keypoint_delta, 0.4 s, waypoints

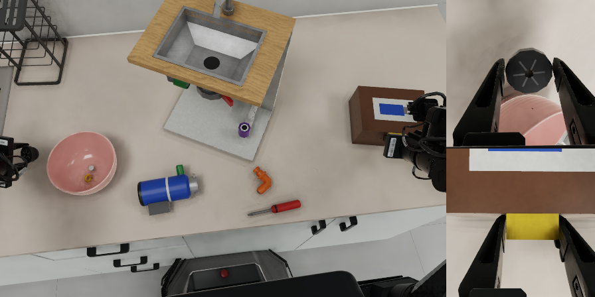R 397 698 341, 5 76 65, 100 0 -8, 40. L -445 696 303, 10 82 56, 15 -57 81, 38. Camera 763, 0 91 42, 100 0 0

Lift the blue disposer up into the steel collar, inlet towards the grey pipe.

R500500499479500500519500497 L500500500499507491502494509
